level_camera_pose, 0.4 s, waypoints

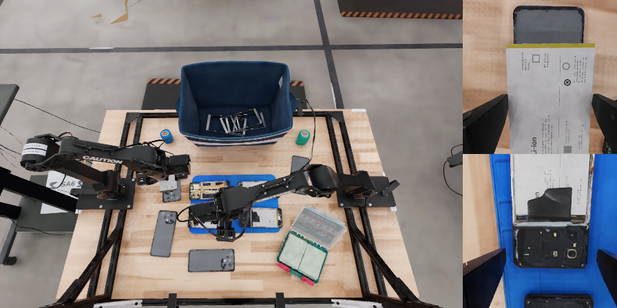R -30 881 152, -13 99 0, 4 0 100, 69. L -254 865 301, -1 99 17, 99 -1 15, 63. Camera 928, -1 91 42, 100 1 0
R493720288487599500504500600069 L436716325499599517599499515063

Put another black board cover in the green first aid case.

R492724288486599501505500600068 L436722329499599517599498513053
